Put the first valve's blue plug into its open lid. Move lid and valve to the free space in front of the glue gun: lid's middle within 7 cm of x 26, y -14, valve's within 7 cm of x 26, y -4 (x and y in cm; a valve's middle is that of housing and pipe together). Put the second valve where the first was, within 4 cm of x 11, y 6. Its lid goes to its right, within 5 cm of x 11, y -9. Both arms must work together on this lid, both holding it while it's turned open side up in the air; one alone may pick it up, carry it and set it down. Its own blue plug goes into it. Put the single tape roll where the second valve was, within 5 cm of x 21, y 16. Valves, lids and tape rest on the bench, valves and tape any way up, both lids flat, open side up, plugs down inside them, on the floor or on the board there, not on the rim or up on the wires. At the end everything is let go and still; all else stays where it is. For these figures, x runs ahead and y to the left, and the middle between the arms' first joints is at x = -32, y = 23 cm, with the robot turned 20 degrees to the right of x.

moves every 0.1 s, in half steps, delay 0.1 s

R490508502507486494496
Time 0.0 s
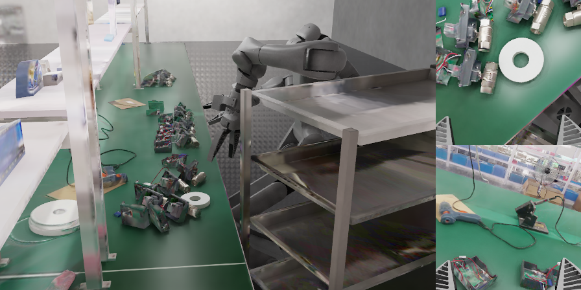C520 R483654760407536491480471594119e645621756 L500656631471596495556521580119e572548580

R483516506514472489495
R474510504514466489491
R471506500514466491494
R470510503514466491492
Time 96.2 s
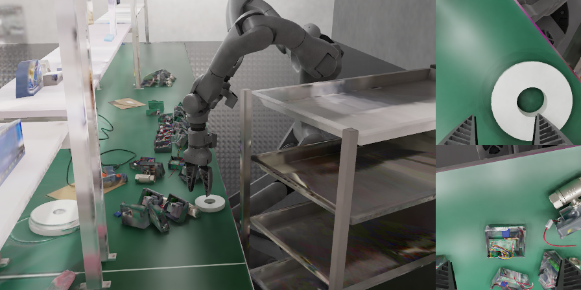C520 R475663733458591502495500400119e521541804 L481694644500600500583500445063e524538622

L509526512500502500492
L506518509500502500495e495518487
L508518506e497520484
L513524505
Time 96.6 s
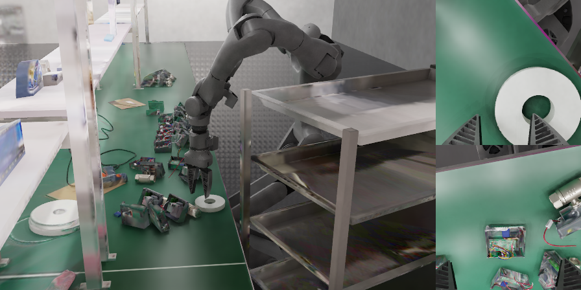C520 R475663733458591502495500400119e521541804 L482697646499600500583501444056e523540621

L512524508
L508524506
L505522505
L502516502
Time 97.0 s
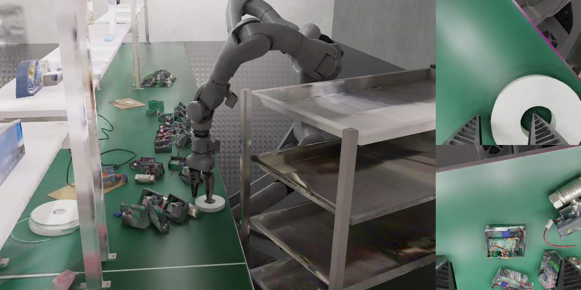C520 R475663733458591502495500400119e521541804 L483702647499600500583500444056e522543621

L500508500500500500495e500510490
L500502498500500500495e502506489
L503502497500498498492
L504502499500500498492
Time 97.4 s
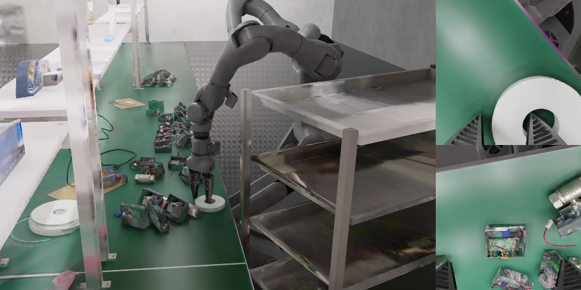C520 R475663733458591502495500400119e521541804 L483702647499600500583501444048e522544620

L502502500500500500492
L502502500500500500492
L502502500500500500492
L502500500500500500492
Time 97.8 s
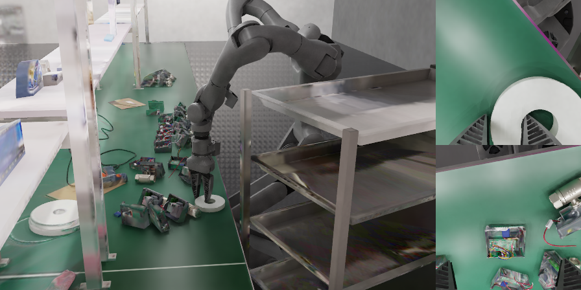C520 R475663733458591502495500400119e521541804 L483702647499600500583501444034e521544620

L500500500500500500492
L500500500500500500492
L500500500500500500492
L500500500500500500495
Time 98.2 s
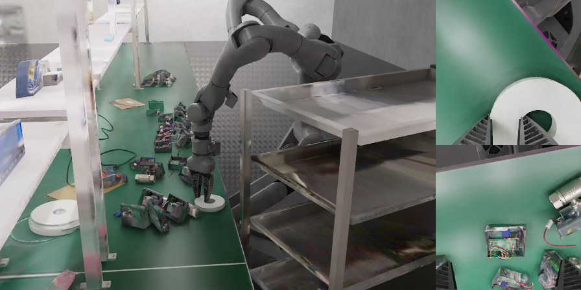C520 R475663733458591502495500400119e521541804 L483702647499600500583500444029e522544620

L500500498500500500495
L500484498500500500506
L500468500
L498458502
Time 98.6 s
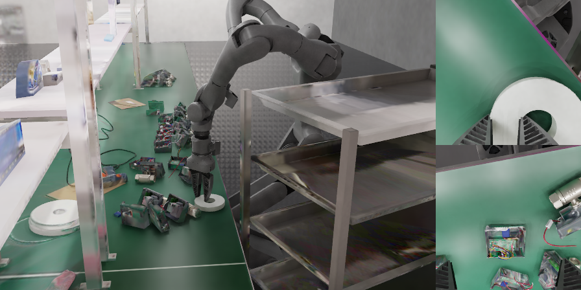C520 R475663733458591502495500400119e521541804 L483700647499600499583500444030e523542620

L501458504
L503474505
L503490505
L505498503
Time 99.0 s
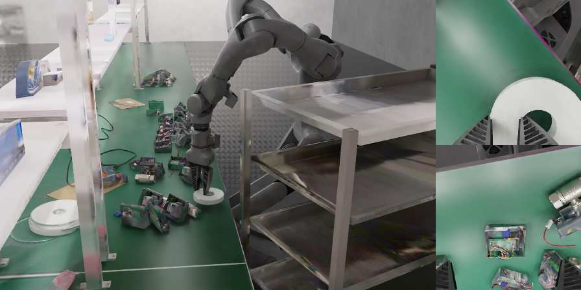C520 R475663733458591502495500400119e521541804 L483695647499600499582501443030e525539619

L505498503
L505498503
L505500503
L503500503
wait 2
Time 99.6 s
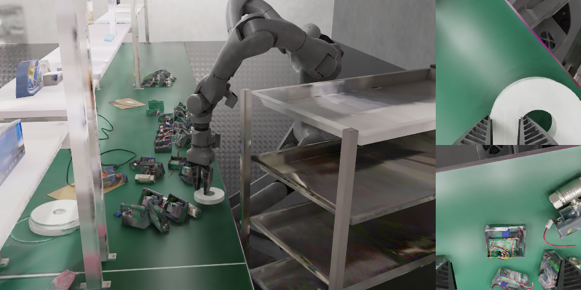C520 R475663733458591502495500400119e521541804 L483694647499600500583500444030e525539619

hold
L489500507
L480500513
L474502514
L474502514
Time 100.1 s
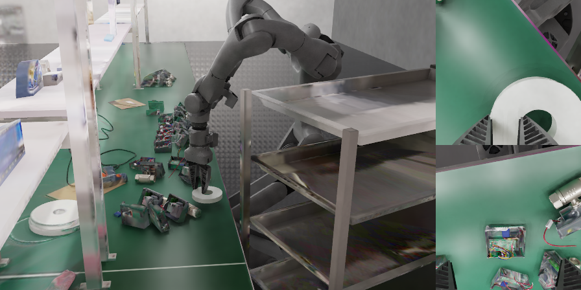C520 R475663733458591502495500400119e521541804 L480694649499600500583501444029e524540621

L476502513
L476504513
L474504514
L484502510
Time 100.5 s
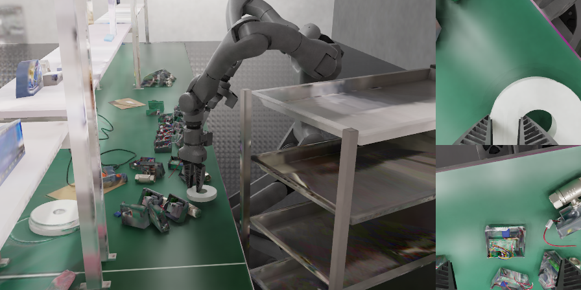C520 R475663733458591502495500400119e521541804 L475694652499600500583501444029e521541623

L486502509500498498500
L480502513
L474504514
L474504514
